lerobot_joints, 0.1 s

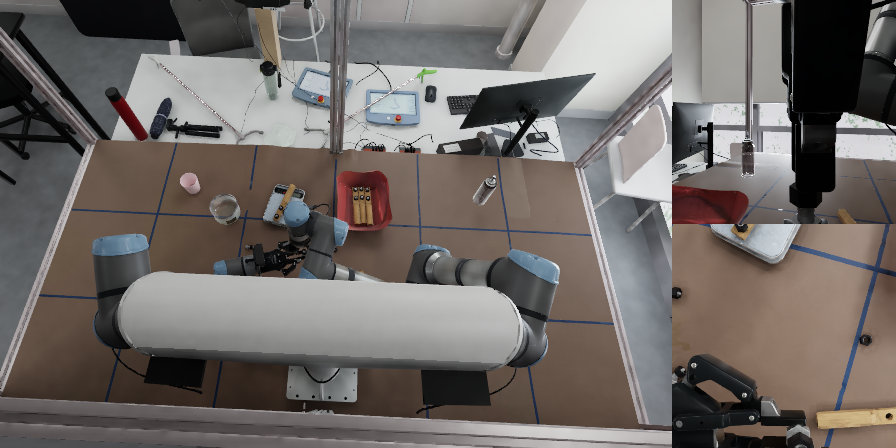R joints 24 -23 95 -120 106 58, 353 95 274, -1 0 -100, 26 -97 0, 34. L joints -21 -111 -79 -214 -90 -14, 354 98 223, 25 -97 0, -97 -25 0, 21. Camera -155 -25 1609, 42 0 -91, 4 -100 2
{"right_j1.pos": 24.4, "right_j2.pos": -23.1, "right_j3.pos": 95.0, "right_j4.pos": -120.3, "right_j5.pos": 105.8, "right_j6.pos": 58.1, "right_grip.pos": 39, "left_j1.pos": -21.5, "left_j2.pos": -111.1, "left_j3.pos": -78.9, "left_j4.pos": -214.1, "left_j5.pos": -89.6, "left_j6.pos": -13.5, "left_grip.pos": 24}

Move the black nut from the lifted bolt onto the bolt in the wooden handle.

{"right_j1.pos": 24.4, "right_j2.pos": -23.8, "right_j3.pos": 94.3, "right_j4.pos": -119.0, "right_j5.pos": 105.9, "right_j6.pos": 58.2, "right_grip.pos": 38, "left_j1.pos": -21.5, "left_j2.pos": -111.1, "left_j3.pos": -78.9, "left_j4.pos": -214.1, "left_j5.pos": -89.6, "left_j6.pos": -13.5, "left_grip.pos": 0}
